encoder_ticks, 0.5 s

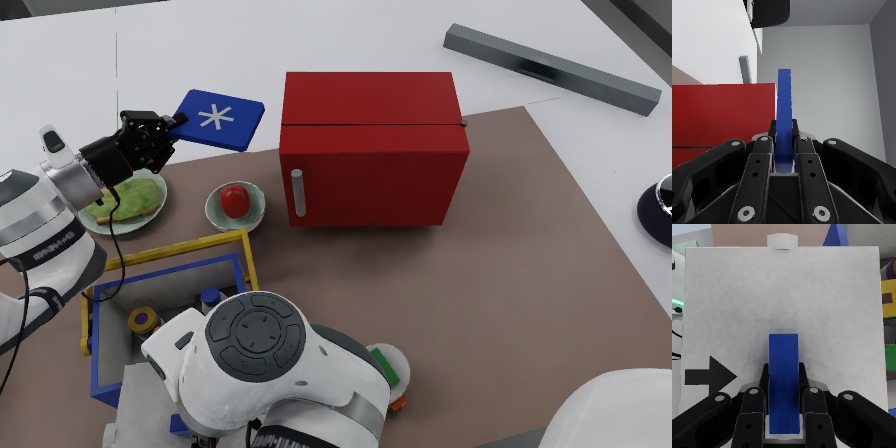R joints 39 -1 22 -119 10 137 -25, 270 158 212, 5 35 -94, 99 -15 0, 23. L joints -26 21 17 -101 -114 116 36, 745 139 303, 49 -87 -1, -1 -2 100, 15. Camera 135 9 834, 54 -13 -83, -23 -97 0
2496,2033,2297,692,2164,3610,1765,23,1754,2288,2241,894,748,3373,2455,15

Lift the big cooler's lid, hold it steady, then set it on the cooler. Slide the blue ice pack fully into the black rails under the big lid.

2467,1998,2287,661,2104,3638,1961,0,1777,2123,2260,674,797,3322,2502,0
